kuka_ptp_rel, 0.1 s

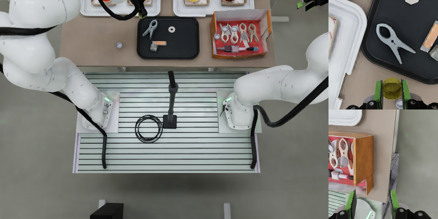R joints 17 -25 -50 -124 1 98 -30, 366 -620 235, 0 38 -93, 3 -93 -38, 51. L joints -49 -18 12 -136 4 124 26, 382 131 162, 5 -5 -100, -90 -44 -3, 30. Camera -315 8 1108, 22 1 -98, 1 -100 -1

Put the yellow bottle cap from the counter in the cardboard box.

R: GRIP(50.9)
L: PTP_REL {A1 -0.78, A2 1.18, A3 -0.76, A4 1.07, A5 -0.20, A6 0.28, A7 -0.61}
L: GRIP(0.0)
